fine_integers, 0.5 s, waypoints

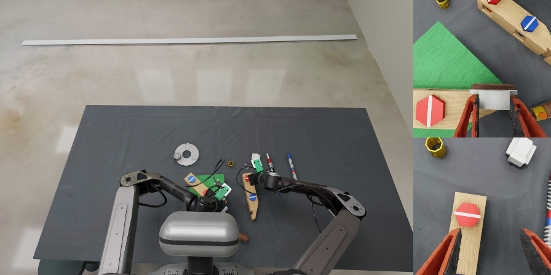R 455 -253 114, 47 7 -88, 26 -96 7, 51. L 325 -70 181, 37 -35 -86, -70 -71 -1, 25. Camera 52 -24 1212, 50 1 -87, -1 -100 -2
45495,-25262,11432,30177,4240,7620,5135,32471,-7011,18066,26460,-10823,7234,2524

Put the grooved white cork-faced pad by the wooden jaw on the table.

50149,-26227,9654,28291,-1549,11783,5162,32486,-7014,18062,26464,-10822,7249,0
